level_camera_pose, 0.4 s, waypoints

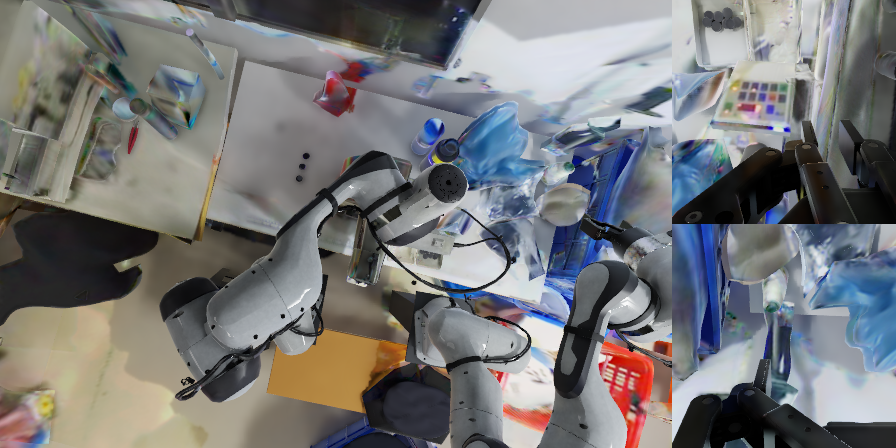R 642 952 82, 8 87 48, -98 -1 18, 88. L 190 998 114, 0 100 -2, -98 0 19, 23. Camera 1326, 0 100 8, 100 0 0
R660738271508587548402499518088 L548749278500600498402500519023

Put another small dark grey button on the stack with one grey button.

L569760265500600499402500518022
